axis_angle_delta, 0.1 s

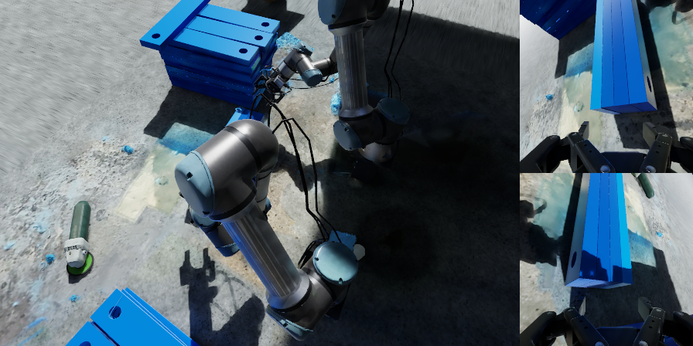R 566 -377 155, 47 43 -77, 84 4 53, 80. L 534 219 158, 51 -38 -77, -85 -4 -53, 81. Camera 57 624 1212, 25 -49 -83, -89 -46 0

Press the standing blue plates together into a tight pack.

right position: 1.2 -0.2 1.6; rotation: -0.03 1.00 0.00 2.3; gripper: 8.8
left position: 1.4 0.2 1.7; rotation: -0.06 1.00 0.00 2.4; gripper: 8.7
